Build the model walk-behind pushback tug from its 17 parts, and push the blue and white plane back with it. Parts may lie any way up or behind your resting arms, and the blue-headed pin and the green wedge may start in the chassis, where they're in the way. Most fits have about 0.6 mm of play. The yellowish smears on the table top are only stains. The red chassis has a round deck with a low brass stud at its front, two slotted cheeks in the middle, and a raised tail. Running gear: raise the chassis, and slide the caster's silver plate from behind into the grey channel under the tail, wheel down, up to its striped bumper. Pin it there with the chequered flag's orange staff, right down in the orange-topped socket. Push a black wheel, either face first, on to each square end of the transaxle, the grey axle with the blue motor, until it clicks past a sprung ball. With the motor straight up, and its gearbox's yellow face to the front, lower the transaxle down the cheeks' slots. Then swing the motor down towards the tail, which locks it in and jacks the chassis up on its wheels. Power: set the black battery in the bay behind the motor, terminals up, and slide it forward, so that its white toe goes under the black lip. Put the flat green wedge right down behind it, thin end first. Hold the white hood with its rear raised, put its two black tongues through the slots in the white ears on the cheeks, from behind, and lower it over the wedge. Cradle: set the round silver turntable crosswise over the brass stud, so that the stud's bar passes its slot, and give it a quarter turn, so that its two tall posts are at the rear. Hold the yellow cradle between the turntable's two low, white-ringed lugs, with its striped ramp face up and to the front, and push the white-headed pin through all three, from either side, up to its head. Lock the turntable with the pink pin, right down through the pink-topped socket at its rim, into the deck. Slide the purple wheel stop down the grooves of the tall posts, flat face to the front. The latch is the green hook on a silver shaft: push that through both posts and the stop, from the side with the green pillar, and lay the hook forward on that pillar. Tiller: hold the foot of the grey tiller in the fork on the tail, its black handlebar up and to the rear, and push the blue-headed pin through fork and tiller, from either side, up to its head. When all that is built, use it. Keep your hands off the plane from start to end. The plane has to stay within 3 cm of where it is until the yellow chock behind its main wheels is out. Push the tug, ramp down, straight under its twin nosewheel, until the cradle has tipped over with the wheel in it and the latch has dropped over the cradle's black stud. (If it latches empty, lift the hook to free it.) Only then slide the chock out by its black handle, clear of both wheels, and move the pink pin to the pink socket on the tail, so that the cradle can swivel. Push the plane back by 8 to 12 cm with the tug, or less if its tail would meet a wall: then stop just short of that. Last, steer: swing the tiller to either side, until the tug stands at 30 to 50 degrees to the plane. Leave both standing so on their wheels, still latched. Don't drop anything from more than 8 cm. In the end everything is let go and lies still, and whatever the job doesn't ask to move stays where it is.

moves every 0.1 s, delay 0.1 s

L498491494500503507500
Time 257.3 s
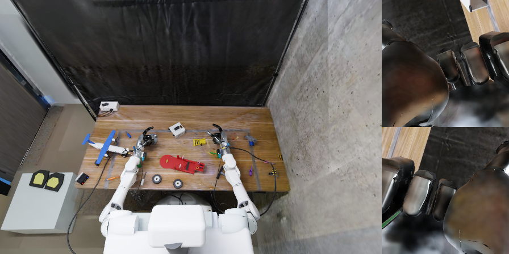C556 R539804444414490550457463418095e580783300 L442806437588483545466544583095e403782295

L496481488499506515500
L492477485500507519500
L493479484500508519500
L494486484500508518500
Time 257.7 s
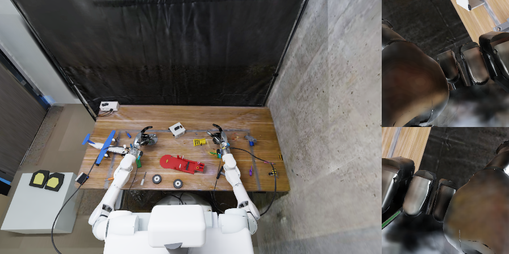C556 R539804444414490550457463418095e580783300 L440800433593501538465539585095e392777292

L494487484500508519500
L494489484499508519500
L494489484499508519500
L494490485500507519500
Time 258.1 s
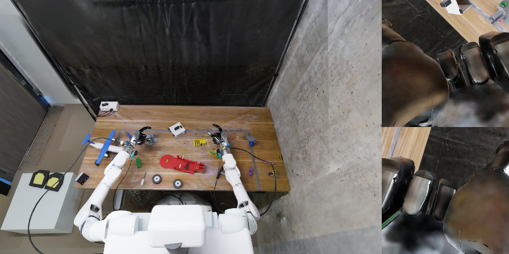C556 R539804444414490550457463418095e580783300 L438796426593526527465531589095e381766289

L495492485500507518500
L495493484499508518500
L494494484499508519500
L494494486500508519500
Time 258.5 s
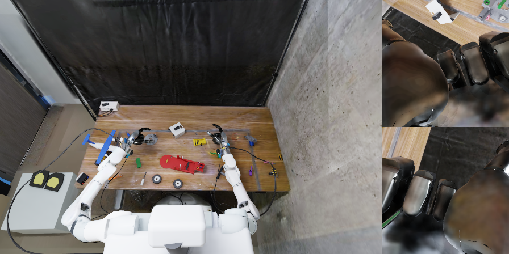C556 R539804444414490550457463418095e580783300 L437794420585549517468524592095e373755288

L495494486500508518500
L495496486500507518500
L495497486500507519500e494484499
L495498485500508519500e496489499
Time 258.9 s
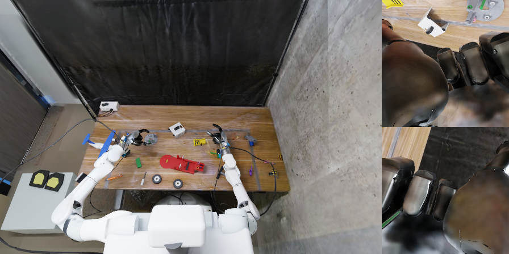C556 R539804444414490550457463418095e580783300 L434793414571570508472517595095e368744288

L496498486499507517500
L496502486499507517500
L496502488500507516500
L498502490500505511500e501506499
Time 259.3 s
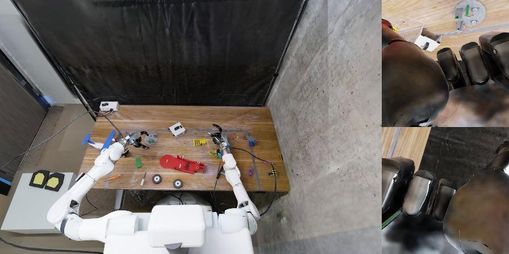C556 R539804444414490550457463418095e580783300 L432794409552585501478512597095e367740289

L498504493499503508500e504515498
L501504494499502505500
L500504495500502505500
L499504495500503506500
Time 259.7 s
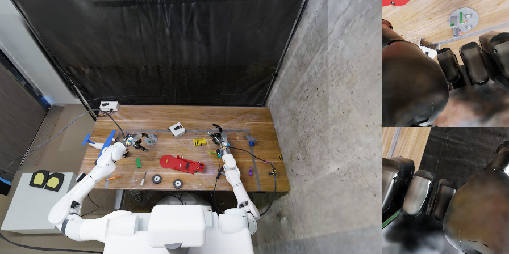C556 R539804444414490550457463418095e580783300 L432795406541591498482510598095e367742289

L498506494499503507500e503512499
L499505495499502506500e505516498
L503501497
L502500499
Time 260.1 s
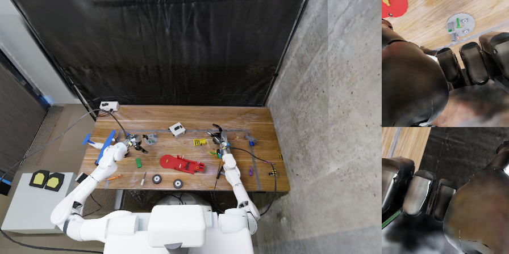C556 R539804444414490550457463418095e580783300 L431797404533594496484510598095e368744289

hold
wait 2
R500485500
R500470500
R501458500
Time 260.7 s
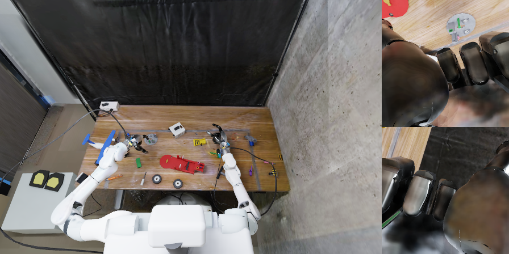C556 R539801444414490550457462418095e582783300 L431797404533594496484510598095e368744289

R501459499
R500476498
R500490499
hold
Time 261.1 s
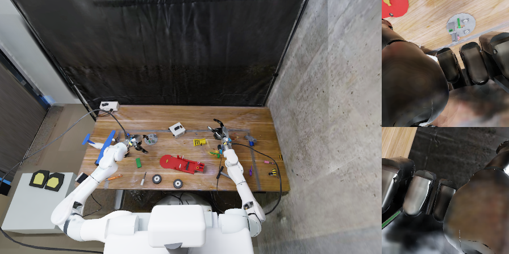C556 R539789444414490550457463418095e586781298 L431797404533594496484510598095e368744289

hold
hold
R498501498500499499500e500500498
R493502493500497496500e500501495
R486502487500495493500e499503491
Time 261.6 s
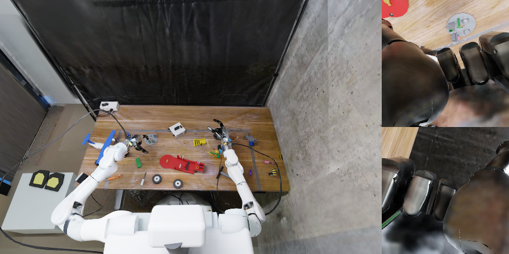C556 R538789444413491549457463418095e586781297 L431797404533594496484510598095e368744289

R482503482499493489500e498505487
R482506477499493486500e498506483
R489508474499494483500e498506479
R497512471497495480500e497506475
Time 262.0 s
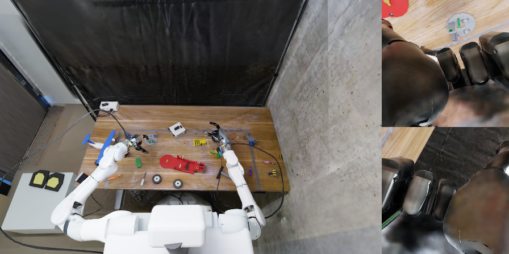C556 R532792436409508541459470414095e586782292 L431797404533594496484510598095e368744289

R511514471496498479500e497506473
R526513472496501478500e497505471
R540514472494505478500e497504470
R552511471494509479500e497503469
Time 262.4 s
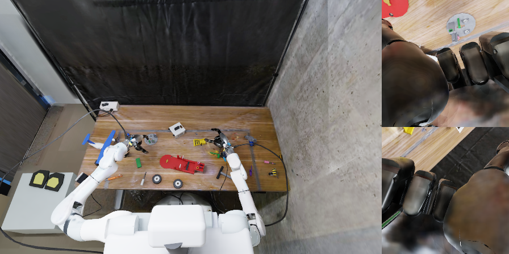C556 R538798426416539538452480415095e585784282 L431797404533594496484510598095e368744289

R561505470494511480500e498501469
R566501469494513482500e498500471
R566495469495514484500e498499473
R560492469495514487500e497499476
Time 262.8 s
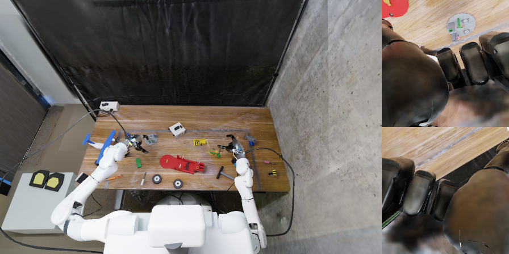C556 R563800415438564546435489425095e585785271 L431797404533594496484510598095e368744289

R552491472496513490500e498499480
R539490478498510493500e498499485
R523494485499505496500e499499490
R508498493e499499495
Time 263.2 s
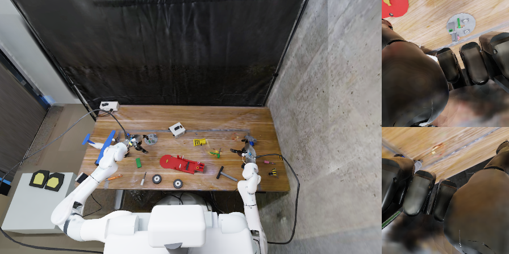C556 R583797406455573551423496437095e584784265 L431797404533594496484510598095e368744289

R502500498
hold
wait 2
R503502499499502499500e499501500
R513510498498505498500e496502501
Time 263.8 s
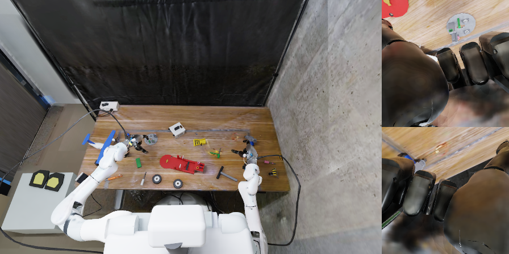C556 R584797405456574551422497438095e584784264 L431797404533594496484510598095e368744289

R522520497497508497500e493504501
R535531493495513495500e489506502
R543539488493516493500e486507503
R546542483491518491500e484508504
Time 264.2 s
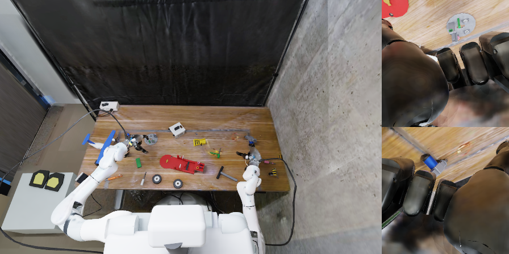C556 R596805403469579553413500450095e581786264 L431797404533594496484510598095e368744289

R547543476490519489500e482509505
R545540471490519487500e479509505
R541536466490520486500e478509505
R534530463491519485500e477508506
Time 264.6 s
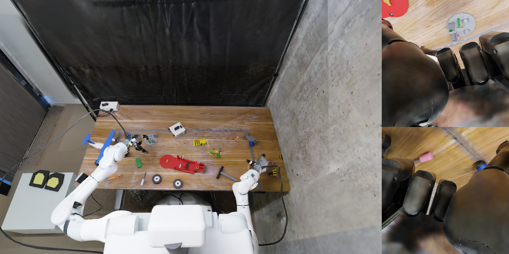C556 R617820392499588547404512475095e574789265 L431797404533594496484510598095e368744289

R526520463491517484500e476508506
R518513464491515483500e477507506
R510504468493513483500e478506507
R503497472494511484500e479505506
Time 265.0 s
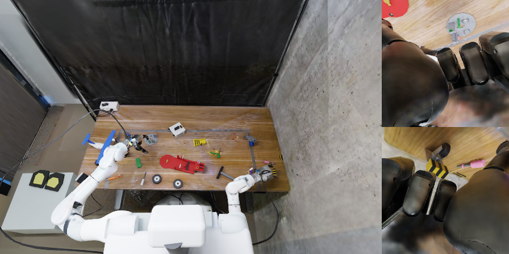C556 R630825377533589533407536497095e565792267 L431797404533594496484510598095e368744289

R498492477495509485500e480504506
R494490483496507486500e483503506
R492490488497505488500e486502505
R492491493498503492500e489501504
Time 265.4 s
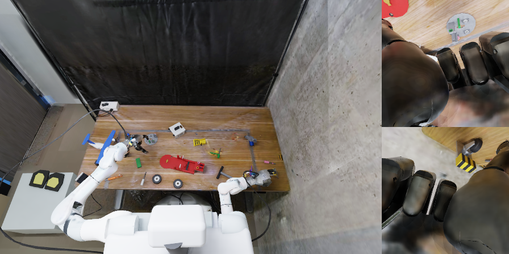C556 R630821367555580522417555506095e559793269 L431797404533594496484510598095e368744289

R494495497499501495500e493501502
R496499500e497500501
R498502500
hold
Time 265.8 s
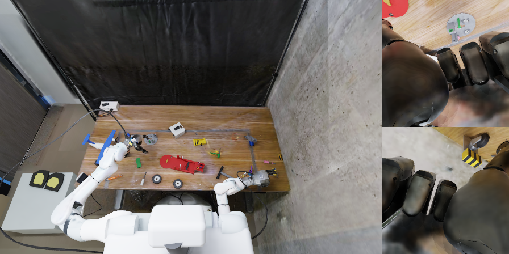C556 R629818366561577521421561507095e556793269 L431797404533594496484510598095e368744289

hold
hold
hold
R500500500500500500460
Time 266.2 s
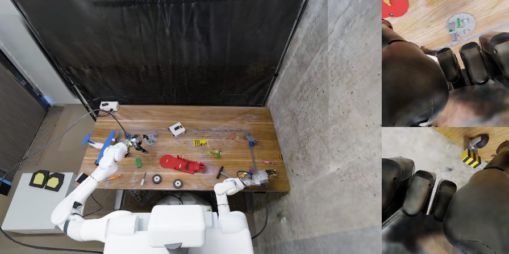C556 R629819366561577521421561506095e556793269 L431797404533594496484510598095e368744289

R500500500500500501460
R500500500500500501462
R500499501500500500481
R501499500500500500493
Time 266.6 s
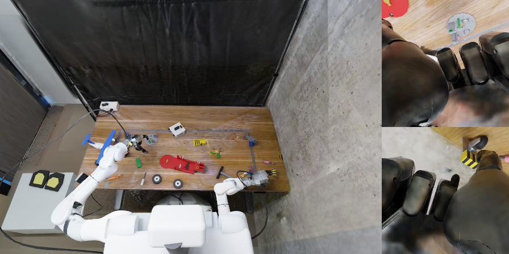C556 R628819366560577520420560506036e556793269 L431797404533594496484510598095e368744289

hold
hold
hold
hold
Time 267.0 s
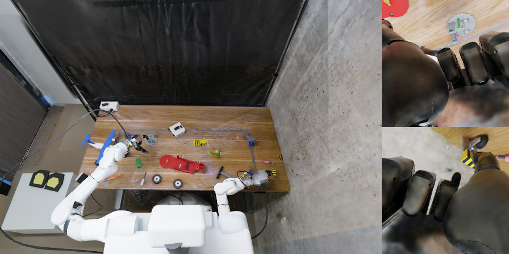C556 R629819366560577520420560506031e556793270 L431797404533594496484510598095e368744289

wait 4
R507505507
R514510513
R516510515e489502515
R510504509e481502510
R507507504
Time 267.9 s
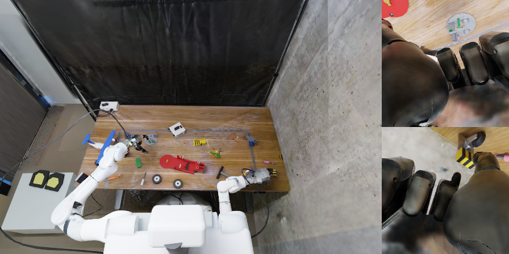C556 R633821371560577521421561505031e555794273 L431797404533594496484510598095e368744289

R507508504
R507506507e486500509
R506505506e481500509
R505507503
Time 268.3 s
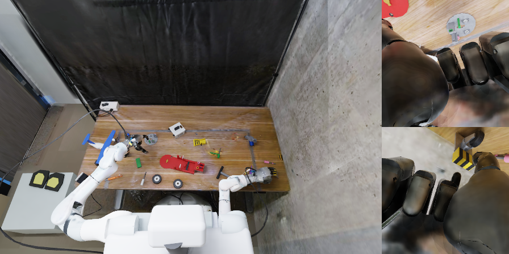C556 R636823373560577521421561505031e551794276 L431797404533594496484510598095e368744289

R505506503
R504504505
R504504505e492500507
R503503504e491500505
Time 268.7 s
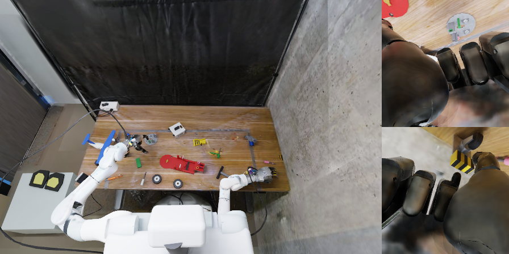C556 R638825374560577521421560506031e548794278 L431797404533594496484510598095e368744289

R501503500
hold
hold
hold
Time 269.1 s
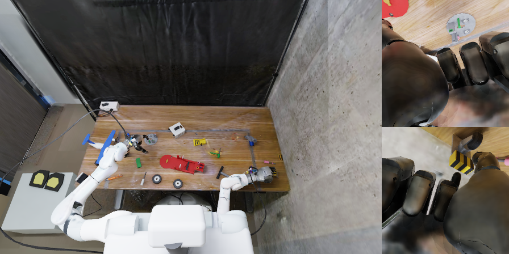C556 R638826375560577521420560506031e547794280 L431797404533594496484510598095e368744289

R510499502
R519497502
R523495501
R515497500
R511502501500499500500
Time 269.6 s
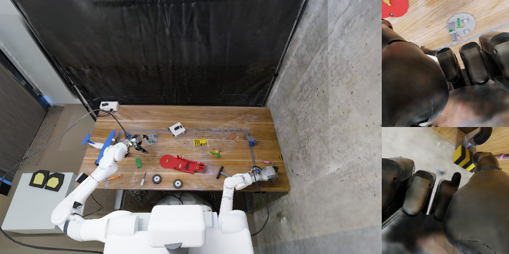C556 R644825375560577521420560506031e550794280 L431797404533594496484510598095e368744289

R509506502
R509507501e500500504
R506505501e498500505
R504505501
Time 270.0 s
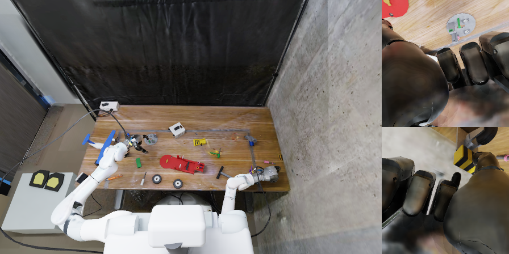C556 R648826376560577521420560505031e551794281 L431797404533594496484510598095e368744289

R505505501
R505507501
R505506502
R504504501
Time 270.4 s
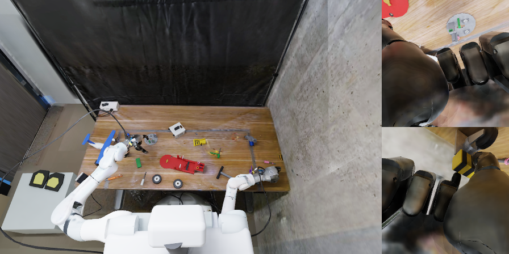C556 R649829377560577521420560505031e551794282 L431797404533594496484510598095e368744289

R502502501
hold
hold
hold
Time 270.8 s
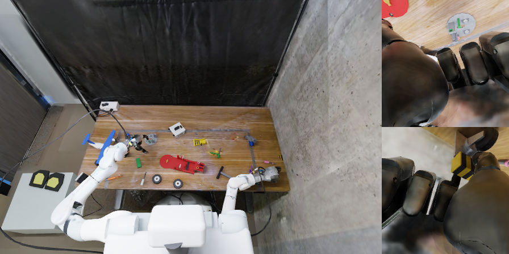C556 R650829377560577521420560505031e551794283 L431797404533594496484510598095e368744289

R500500500500500500468
R500500500500500500468
R500500500500500500485
R500500500500500500485
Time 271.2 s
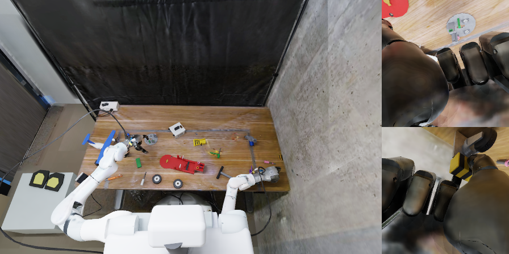C556 R650829377560577521420560505018e552794283 L431797404533594496484510598095e368744289

R500500500500500500485
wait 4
R499485500
R499470501
R491461506501492499490
R482465510501485499490
R477476507500482499490
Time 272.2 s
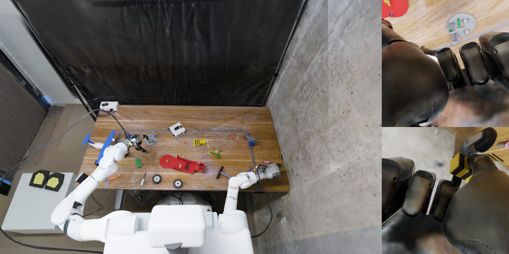C556 R647819379557578526419559500018e554794278 L431797404533594496484510598095e368744289

R476484507500481499490
R475490507499480499490
R475491507499480498490
R476493506499481499490
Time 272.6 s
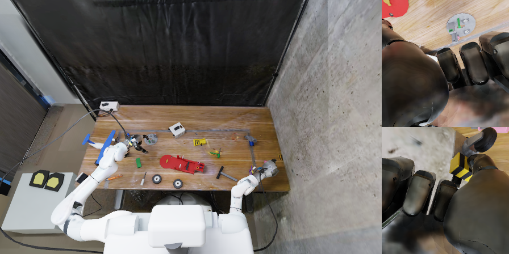C556 R637813384548578541422559479018e560792262 L431797404533594496484510598095e368744289

R478493506500481499490
R478493507500481498490
R478495507499481498490
R478497507499481499490
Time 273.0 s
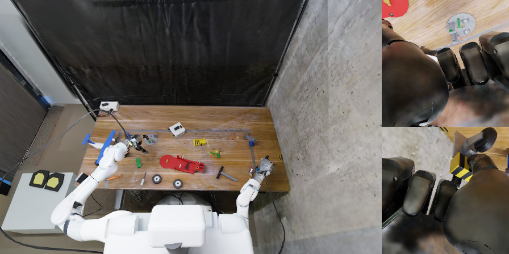C556 R626811388535577553431560458018e568787251 L431797404533594496484510598095e368744289

R479496508500481499490
R479497508500481499490
R479499509500481498490
R480501509499481498490
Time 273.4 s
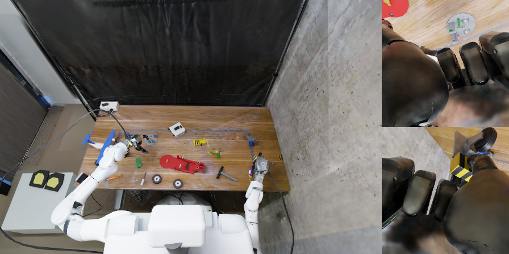C556 R615810393519577561446560441018e577782245 L431797404533594496484510598095e368744289

R480502510499482499490
R481502510500482499490
R480503511500481499490
R480505511500481499490
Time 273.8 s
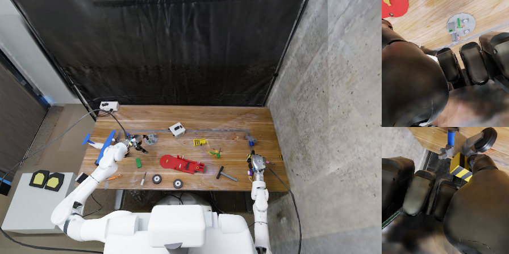C556 R605811397502577564464560429018e587777247 L431797404533594496484510598095e368744289

R480505513500481499490
R480506514500481499490
R479507515500481499490
R480512515500482499490
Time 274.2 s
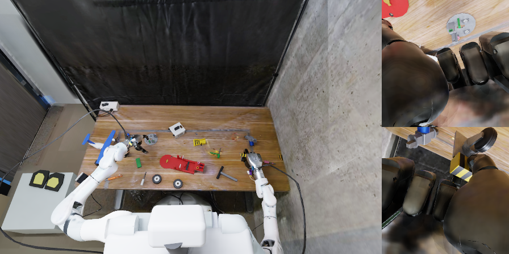C556 R595814401485577562485560421018e597773255 L431797404533594496484510598095e368744289

R483514514501485499490
R489511511501490499490
R495511507500495500490
R498512505
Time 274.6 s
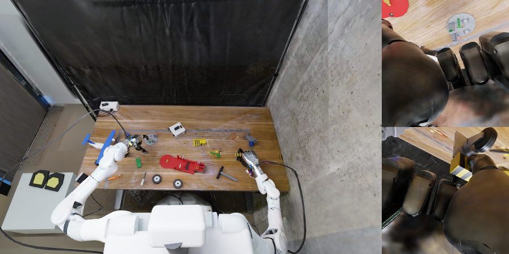C556 R589820404474577558500560420018e602771266 L431797404533594496484510598095e368744289

R498514503500498500490
R497509502
R499507502
R499505501
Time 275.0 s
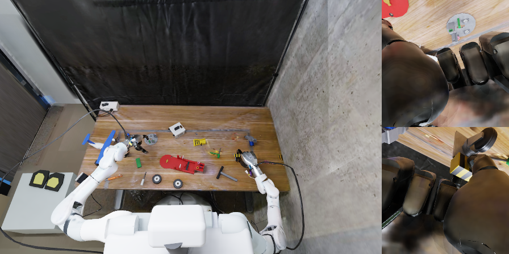C556 R589824405473577557502560420018e602772270 L431797404533594496484510598095e368744289

R499507500
R499507500
R499508501
R499506501
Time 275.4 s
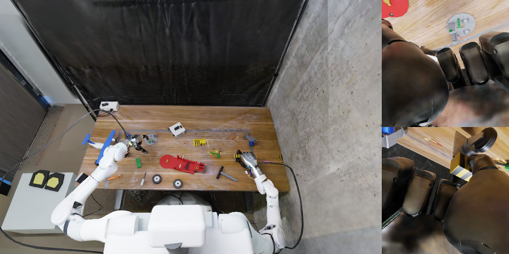C556 R589827405473577557502560420018e601772271 L431797404533594496484510598095e368744289

R498503501
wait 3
R499500500
R499501500
R500502500
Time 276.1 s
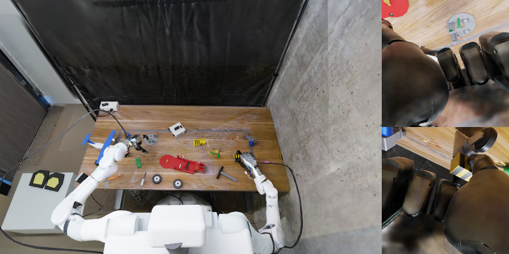C556 R588828405473577557502560420018e601773272 L431797404533594496484510598095e368744289

R500503500
R500502500
R500502500
R500502500
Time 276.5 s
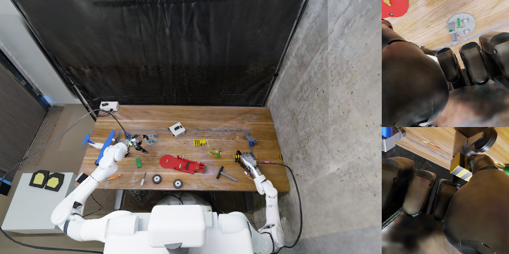C556 R588829405473577558502560420018e601773272 L431797404533594496484510598095e368744289

R500503500
R499504499
R499505499
R500504499
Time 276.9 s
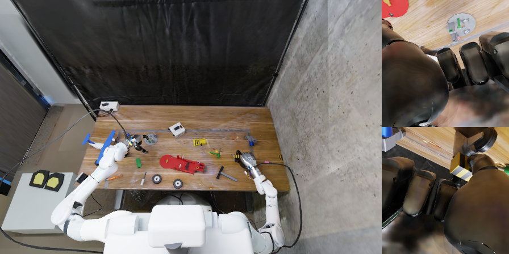C556 R588829406473577558501561421018e600773273 L431797404533594496484510598095e368744289

R500500500
R500500500500500500490
hold
hold
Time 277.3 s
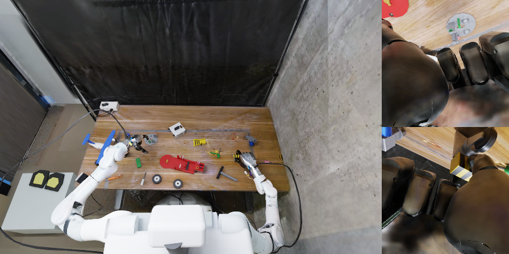C556 R588829406473577558501561421018e600773273 L431797404533594496484510598095e368744289

hold
hold
R500500500500500500524
R500500500500500500524
R500500500500500500517
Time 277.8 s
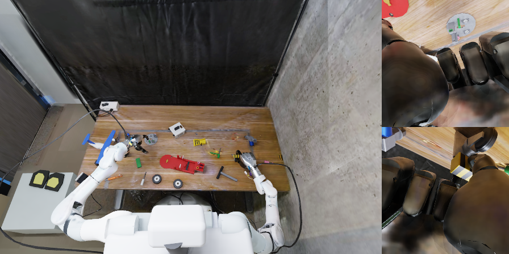C556 R588829406473577558501561421027e600773273 L431797404533594496484510598095e368744289

hold
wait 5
R501498498
R502495496
R503490492
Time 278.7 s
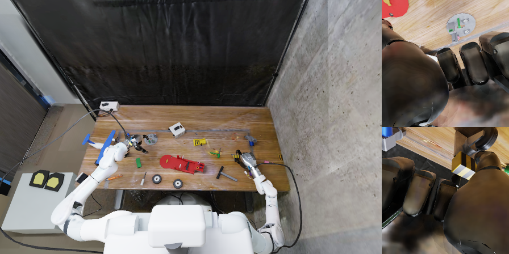C556 R589829406473576558501561421036e601773272 L431797404533594496484510598095e368744289

R504487489
R510477482500501500500
R515469477499502501500
R522460475499505503500
